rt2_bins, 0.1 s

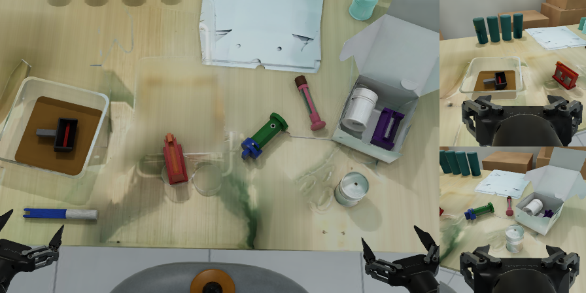R 296 -331 167, 77 22 -60, 27 -96 -1, 102. L 303 331 175, 80 -20 -56, -25 -97 -1, 102. Camera 91 -19 1251, 32 1 -95, 3 -100 0

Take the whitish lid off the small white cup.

0 136 130 122 127 131 139 23 128 128 128 128 128 128 0
